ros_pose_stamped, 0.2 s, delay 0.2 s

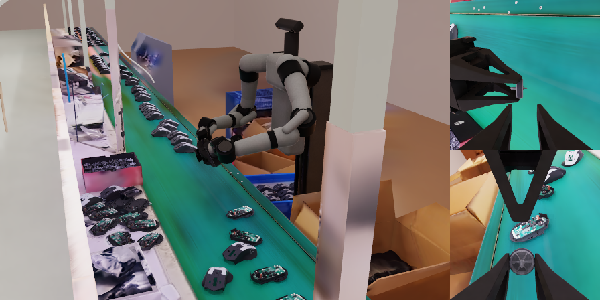R 346 93 144, -9 96 -28, 94 0 -34, 24. L 355 139 172, -25 -66 -71, -23 75 -62, 23. Camera 916 1763 842, -32 -88 -34, -94 34 0
right_pose: {position: {x: 0.3462, y: 0.0925, z: 0.1442}, orientation: {x: -0.634, y: -0.486, z: -0.317, w: 0.511}}
right_gripper: {position: 0.0239}
left_pose: {position: {x: 0.3546, y: 0.1388, z: 0.1716}, orientation: {x: 0.064, y: -0.921, z: 0.348, w: 0.162}}
left_gripper: {position: 0.0234}

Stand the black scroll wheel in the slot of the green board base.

right_pose: {position: {x: 0.3441, y: 0.0935, z: 0.1432}, orientation: {x: -0.634, y: -0.486, z: -0.312, w: 0.514}}
right_gripper: {position: 0.0174}
left_pose: {position: {x: 0.3540, y: 0.1346, z: 0.1689}, orientation: {x: 0.064, y: -0.921, z: 0.348, w: 0.161}}
left_gripper: {position: 0.0228}
